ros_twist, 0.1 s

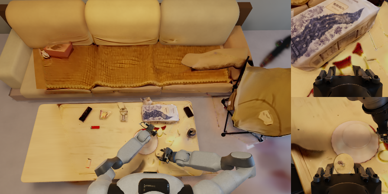R 283 -90 149, 24 44 -87, 89 -46 1, 50. L 501 -60 66, 43 -32 -84, -60 -80 -1, 44. Camera 66 31 1598, 44 -1 -90, 1 -100 1

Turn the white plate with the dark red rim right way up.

right_twist: {linear: {x: -0.003, y: -0.003, z: -0.002}, angular: {x: 0.00, y: 0.00, z: 0.00}}
right_gripper: {position: 0.040}
left_twist: {linear: {x: 0.025, y: -0.013, z: -0.017}, angular: {x: 0.05, y: -0.03, z: -0.12}}
left_gripper: {position: 0.043}
